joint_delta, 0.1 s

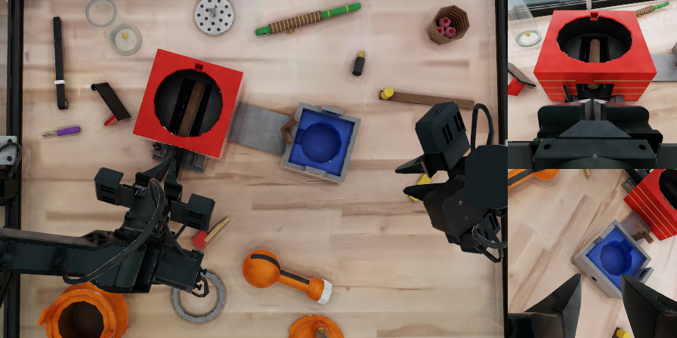R joints 0 56 52 -50 -1 -34, 7 -199 210, 1 60 -80, 84 42 33, 28. L joints -18 108 55 -42 -51 87, 35 149 54, 75 -23 -62, -28 -96 1, 3. Camera -4 4 865, 4 1 -100, -1 -100 -1

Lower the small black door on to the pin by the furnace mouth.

R500500500500500500499 L509398461469528483520
